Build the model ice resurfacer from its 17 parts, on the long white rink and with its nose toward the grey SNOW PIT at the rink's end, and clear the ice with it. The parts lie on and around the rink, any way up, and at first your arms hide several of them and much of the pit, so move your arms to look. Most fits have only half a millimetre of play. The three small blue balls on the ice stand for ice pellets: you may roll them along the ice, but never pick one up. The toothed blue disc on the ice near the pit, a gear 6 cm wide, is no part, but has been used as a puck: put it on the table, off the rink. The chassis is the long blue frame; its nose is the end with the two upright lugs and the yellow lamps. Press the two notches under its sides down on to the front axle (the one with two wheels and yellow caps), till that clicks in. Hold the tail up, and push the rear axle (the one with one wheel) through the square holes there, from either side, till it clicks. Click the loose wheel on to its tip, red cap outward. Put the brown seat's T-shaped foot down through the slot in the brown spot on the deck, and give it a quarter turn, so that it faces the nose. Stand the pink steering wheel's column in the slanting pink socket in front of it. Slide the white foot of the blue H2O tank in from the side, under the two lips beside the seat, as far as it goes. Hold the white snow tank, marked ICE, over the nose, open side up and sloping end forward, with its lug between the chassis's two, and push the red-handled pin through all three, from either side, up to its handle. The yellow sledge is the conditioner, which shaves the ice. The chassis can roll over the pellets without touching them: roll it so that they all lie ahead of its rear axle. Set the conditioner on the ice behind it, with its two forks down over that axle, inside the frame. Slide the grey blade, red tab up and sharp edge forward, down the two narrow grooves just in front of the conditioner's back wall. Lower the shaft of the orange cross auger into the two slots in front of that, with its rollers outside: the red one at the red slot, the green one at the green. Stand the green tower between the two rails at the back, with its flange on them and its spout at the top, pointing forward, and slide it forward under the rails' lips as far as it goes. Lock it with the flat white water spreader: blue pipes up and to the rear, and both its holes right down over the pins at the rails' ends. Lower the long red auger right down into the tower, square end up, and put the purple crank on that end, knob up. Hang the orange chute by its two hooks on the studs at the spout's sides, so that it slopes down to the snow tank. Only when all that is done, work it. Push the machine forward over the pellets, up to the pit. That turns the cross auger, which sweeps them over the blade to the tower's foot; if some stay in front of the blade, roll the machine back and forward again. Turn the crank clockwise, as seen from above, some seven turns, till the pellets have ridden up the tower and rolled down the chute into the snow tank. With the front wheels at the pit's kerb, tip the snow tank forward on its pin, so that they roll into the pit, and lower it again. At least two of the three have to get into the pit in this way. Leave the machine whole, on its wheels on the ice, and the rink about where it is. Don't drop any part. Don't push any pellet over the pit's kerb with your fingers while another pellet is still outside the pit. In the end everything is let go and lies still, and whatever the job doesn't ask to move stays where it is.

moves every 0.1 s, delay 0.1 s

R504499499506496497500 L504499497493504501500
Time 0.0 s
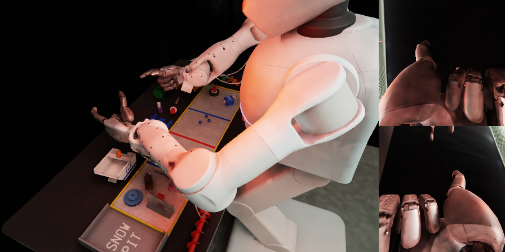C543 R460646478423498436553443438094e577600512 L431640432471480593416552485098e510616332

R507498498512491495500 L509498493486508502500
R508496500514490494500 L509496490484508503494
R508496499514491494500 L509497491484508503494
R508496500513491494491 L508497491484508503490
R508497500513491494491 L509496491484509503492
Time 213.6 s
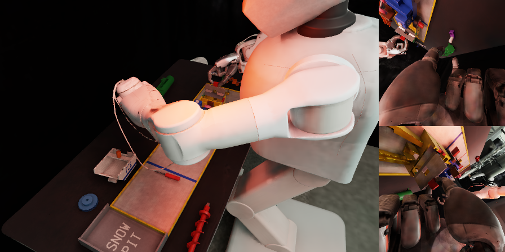C543 R532665500467577445587501451019e626579520 L458655458527587541418499557031e498598351

R500500500500500500490
hold
hold
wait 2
R502501500501500501490
R503500500
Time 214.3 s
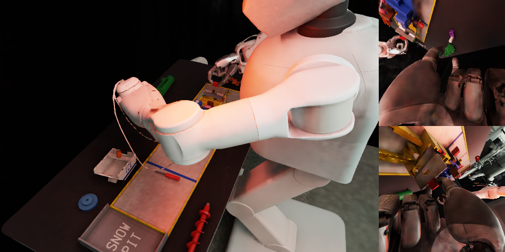C543 R532665500467577445587502451019e626579520 L458655458527587541418499557031e498598351

R502500500
R502500499
R503500499
R502501500
R500501500
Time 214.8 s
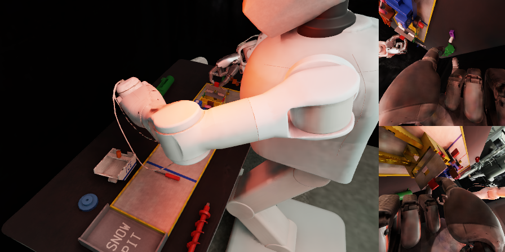C543 R533666500467577445587502450019e626579520 L458655458527587541418499557031e498598351

R499502500500500499490
R498502500
R498502500500500499490
R498502500
hold
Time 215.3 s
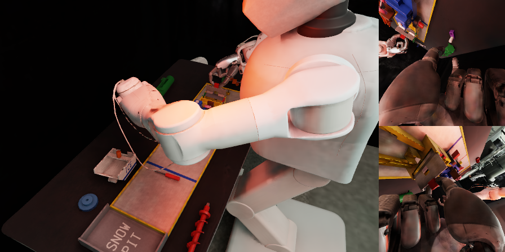C543 R533667500469578445587500450019e626579520 L458655458527587541418499557031e498598351

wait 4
R499499499
R500500499
R500502500
R500503500
R500504500
R500503499
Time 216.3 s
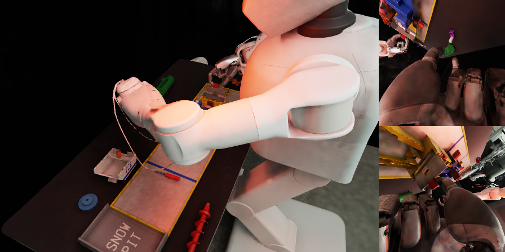C543 R533668500468577445587501450019e625580520 L458655458527587541418499557031e498598351

R501503499
R501504500
R501504499
R500504499
R500504500
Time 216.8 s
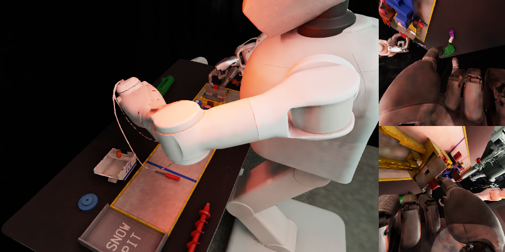C543 R533670500468578445587500450019e625581520 L458655458527587541418499557031e498598351

R501504500
R501504499
R501504499
R500504500
R500504500
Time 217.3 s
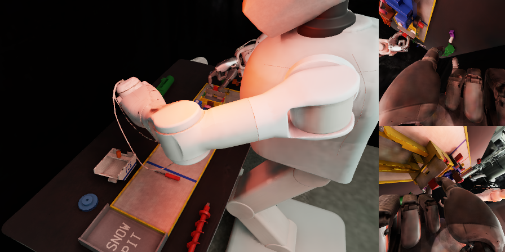C543 R533672500468577445587500450019e624583520 L458655458527587541418499557031e498598351

R501504499
R501504499
R501504499
R501504499
R501504500
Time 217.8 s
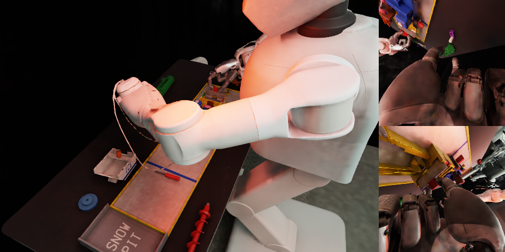C543 R533673500468577445587501450019e623584520 L458655458527587541418499557031e498598351

R500504500
R500504499
R501504499
R501504499
R501504499
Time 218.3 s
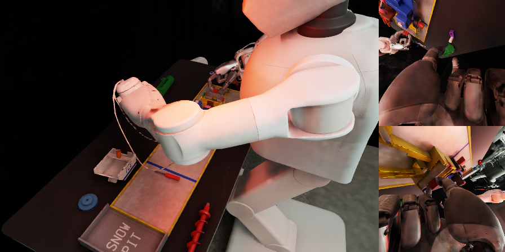C543 R533675500468577445587501450019e623585520 L458655458527587541418499557031e498598351

R501503500
R501502500
R501502499
hold
hold
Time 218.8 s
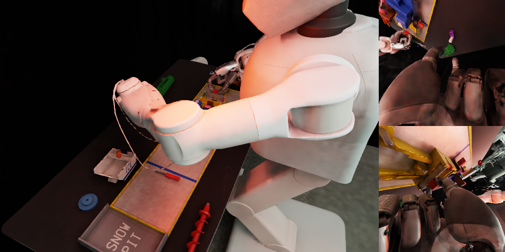C543 R533676500468577445587501450019e622586520 L458655458527587541418499557031e498598351

R500500500
hold
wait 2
R501501500500500500517
R501500500500500500517
R500500500500500500513
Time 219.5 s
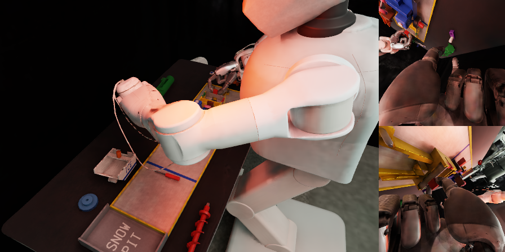C543 R533676500468577445587501450030e622585520 L458655458527587541418499557031e498598351

hold
hold
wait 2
R505488508
R510477516
R506485512500500500494
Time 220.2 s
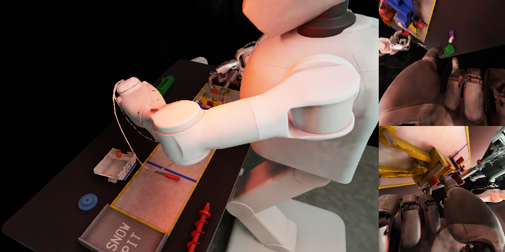C543 R534673502468577445587500450031e623584520 L458655458527587541418499557031e498598351

R501496503500500500494
hold
hold
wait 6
R501501507503499500500e501499500
R506504525511495497500e502497500
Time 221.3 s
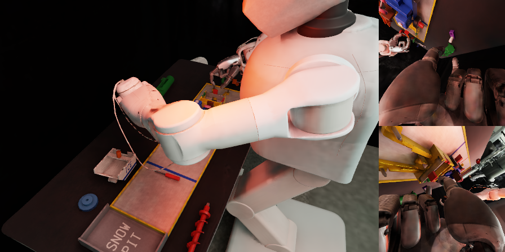C543 R535670505468578446587502451027e625580520 L458655458527587541418499557031e498598351

R513506546518491493500e503495500
R518505562523491491500e504493499
R522503568524493489500e504493499
R522500562520495489500e503494499
R516498540513497492500e502496500
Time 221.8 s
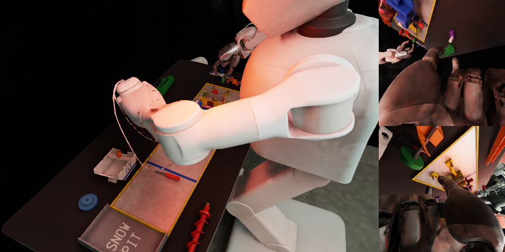C543 R544672536490597478594502465027e627578520 L458655458527587541418499557031e498598351

R507499515505499497500e501499500
R501501502
hold
hold
hold
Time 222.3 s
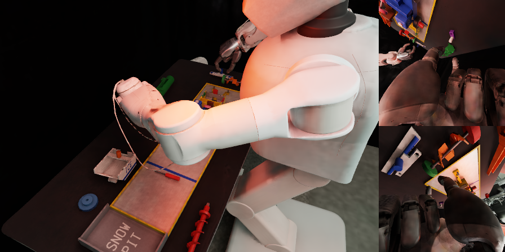C543 R546672540492598483594501466027e627577520 L458655458527587541418499557031e498598351

hold
R500506499
R500512498501501499500
R501511498
R501511498
R500513498501501499500
R500510498
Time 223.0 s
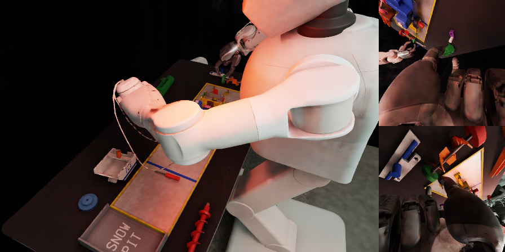C543 R546677539493598484594501465027e626579520 L458655458527587541418499557031e498598351

R500508499
R500509499
R500506499500500499473
R500502500500500499473
R500500500500500500493
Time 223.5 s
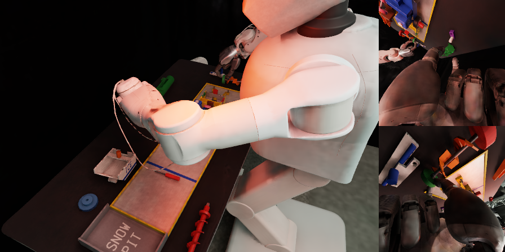C543 R546681539494599485593500464009e625582520 L458655458527587541418499557031e498598351

R500500500500500500493
R500500500500500500493
R500485500
R500470500
R495463489
R491462475
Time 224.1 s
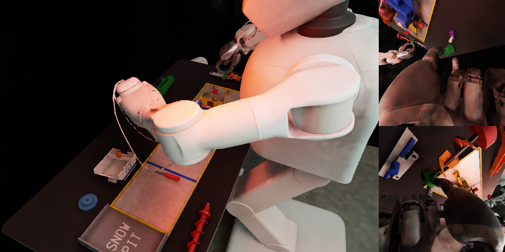C543 R545671536494599484593500464009e628575519 L458655458527587541418499557031e498598351

R489461471
R489461471
R489461470
R489461471
R494478484
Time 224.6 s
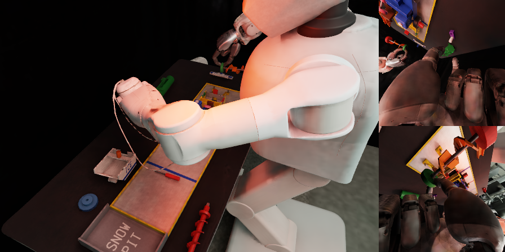C543 R539650519494599484593500464009e633565517 L458655458527587541418499557031e498598351

R499495498
hold
hold
R495504497499501501493e497505502
R480515488495503504493e489519507
R465526475490505508493e480535511
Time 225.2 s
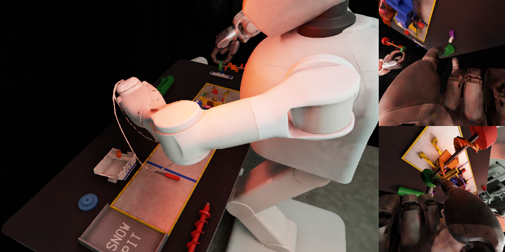C543 R535652517491598482593501462009e631568517 L458655458527587541418499557031e498598351

R457532465488507509493e474544510
R455532460487507509493e471546507
R464528462488506506493e475542502
R478518474492505503493e484527500
R492506489497502502493e494510500
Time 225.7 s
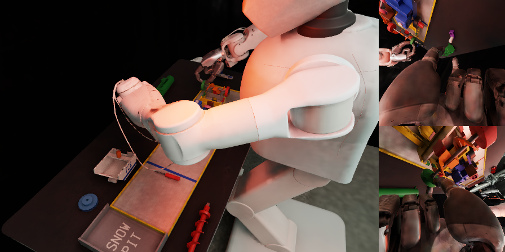C543 R517666501477591466587504451009e621585521 L458655458527587541418499557031e498598351

R498501498
hold
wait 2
R500501500500500499493
R500502500
R499503500501501499493
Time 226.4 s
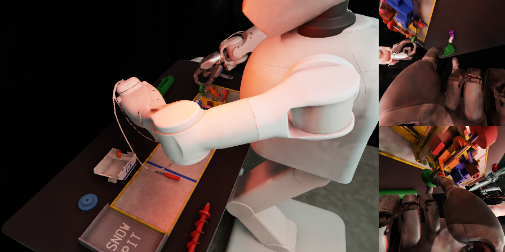C543 R516667499476590464587503450009e619588521 L458655458527587541418499557031e498598351

R499504500
R500503499
R500503499
R500504500
R500504500
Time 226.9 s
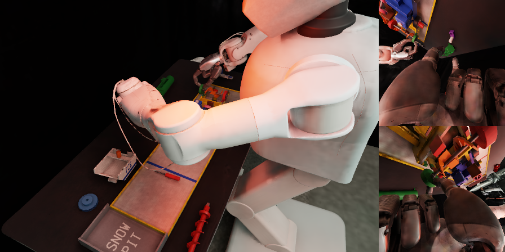C543 R515669499476591466586503450009e619589520 L458655458527587541418499557031e498598351

R500504500
R500504500
R500503500
R500503499
R500504499
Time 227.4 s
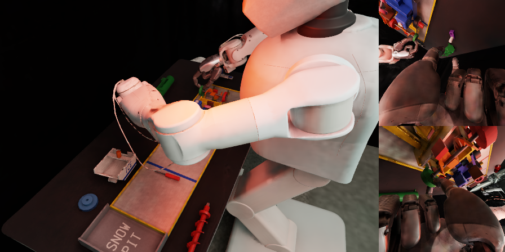C543 R515670499476591465586503450009e618590520 L458655458527587541418499557031e498598351

R500504500
R500502500
R500502500
R500504500
R500504500
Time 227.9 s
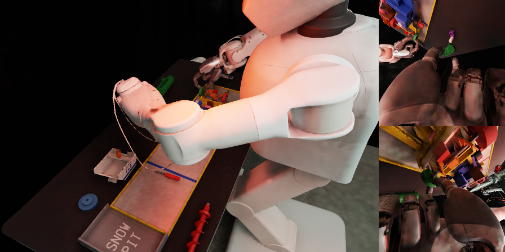C543 R516672499477591466586503450009e618591520 L458655458527587541418499557031e498598351

R500503499
R500504499
R500503500
R500502500
R500503500
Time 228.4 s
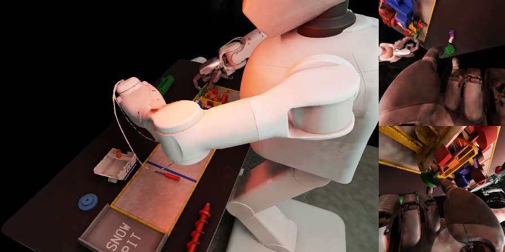C543 R515674499476591466586503450009e617592520 L458655458527587541418499557031e498598351

R500504500
R500504500
R500504499
R500502500
R500502500
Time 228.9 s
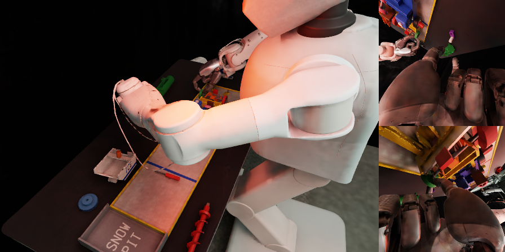C543 R516675499476591465586503450009e617593520 L458655458527587541418499557031e498598351

R500504500
R500504500
R500503500
R500502500
R500502500
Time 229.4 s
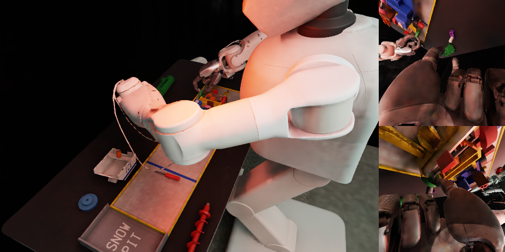C543 R515677499476591465586503450009e616593520 L458655458527587541418499557031e498598351

hold
hold
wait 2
R500500500500500500517
R500500500500500500517
R500500500500500500512
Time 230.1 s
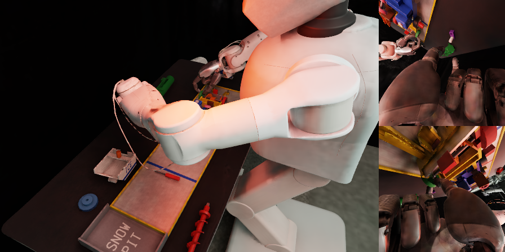C543 R515677499476591465586503450020e617593520 L458655458527587541418499557031e498598351

hold
hold
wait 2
R503489504
R506478508
R499470519500500500540
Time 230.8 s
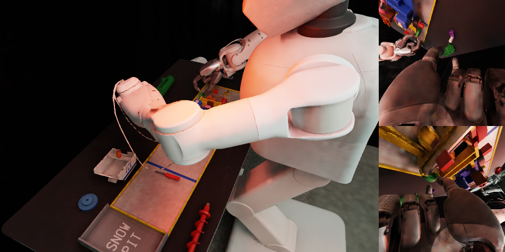C543 R517673501476591465586503450021e618591520 L458655458527587541418499557031e498598351

R491466526500500500540
R493480516500501500519
R498495504
hold
hold
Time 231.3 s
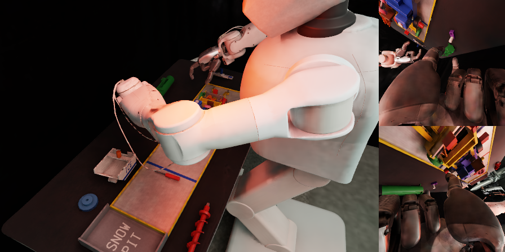C543 R514664507476591465586503449061e619587521 L458655458527587541418499557031e498598351

R497501501501499500500e498502500
R490502506503498501500e493507500
R480503511505496502500e486514500
R470504515507495502500e478520499
R463505517509495501500e471523497
R458506518510495501500e465525494
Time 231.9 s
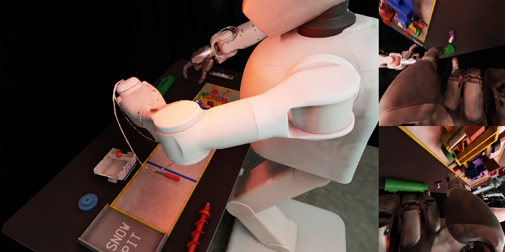C543 R502667514477594475589510456061e609594519 L458655458527587541418499557031e498598351

R455507518509495499500e460525491
R455507516509496497500e455523488
R457507512509497496500e454519485
R461508506507497495500e454515482
R466508502506498493500e455511480
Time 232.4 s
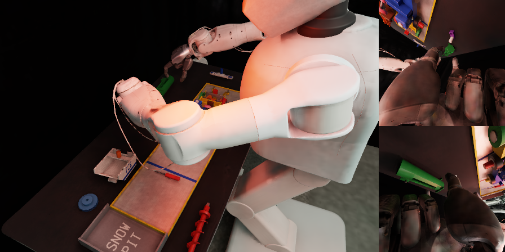C543 R480671523484598490593511465061e588605513 L458655458527587541418499557031e498598351

R471508498504498492500e458507479
R476507494503498493500e463504480
R482505492503499494500e471502483
R488504492501499495500e479500487
R493502495500499497500e487499492
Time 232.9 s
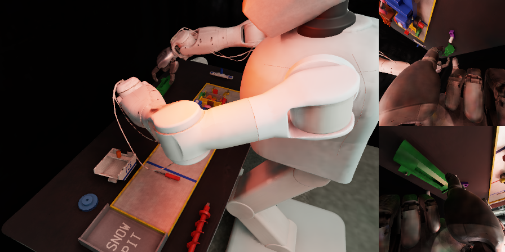C543 R469675521497600496594502467061e571608505 L458655458527587541418499557031e498598351

R497500498e496500497
hold
hold
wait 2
R500506499
R500512499
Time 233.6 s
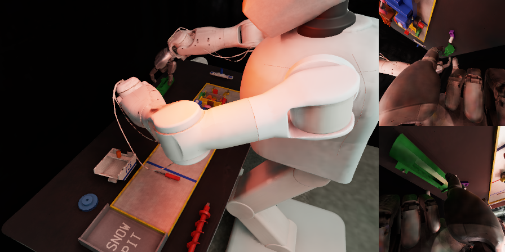C543 R468676521498600496595500468061e567608502 L458655458527587541418499557031e498598351

R500511499
R500510499500501499500
R500511499e494494499
R499510499e493493500
R499504502
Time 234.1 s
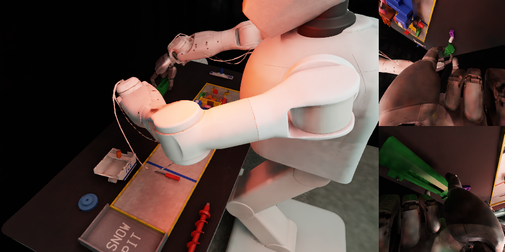C543 R468682520499600496594499467061e565608500 L458655458527587541418499557031e498598351

R499505499
R500507499
R500504499
R500501500500500500460
R500500500500500500460
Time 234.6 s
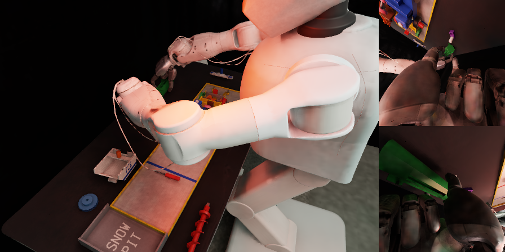C543 R468684520499600496594499467047e563608499 L458655458527587541418499557031e498598351

R500500500500500500460
R500500500500500500460
R500500500500500500460
R500485500
R500470500
